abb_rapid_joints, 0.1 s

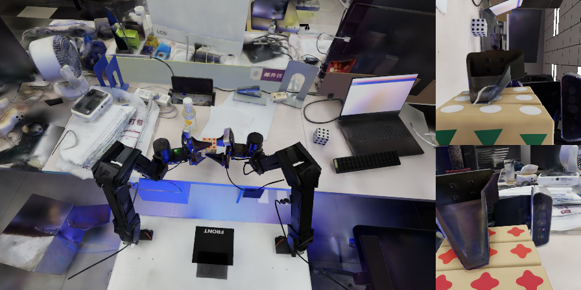R joints 28 115 49 64 -60 2, 322 39 153, 3 100 -1, 100 -3 -7, 57. L joints -21 100 30 71 51 -89, 317 39 159, 32 -95 -2, 2 -1 100, 57. Camera -182 0 941, 55 0 -83, 5 -100 3
T_ROB_R: MoveAbsJ [27.6,115.2,49.3,63.8,-60.0,1.8], vmax, fine, tool0;
T_ROB_R: g_MoveTo 57.4;
T_ROB_L: MoveAbsJ [-21.0,100.0,29.7,71.2,51.2,-88.5], vmax, fine, tool0;
T_ROB_L: g_MoveTo 57.2;

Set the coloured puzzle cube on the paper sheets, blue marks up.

T_ROB_R: MoveAbsJ [27.7,115.2,49.3,63.8,-60.6,1.8], vmax, fine, tool0;
T_ROB_R: g_MoveTo 16.3;
T_ROB_L: MoveAbsJ [-21.0,100.0,29.7,71.3,51.0,-88.6], vmax, fine, tool0;
T_ROB_L: g_MoveTo 87.8;
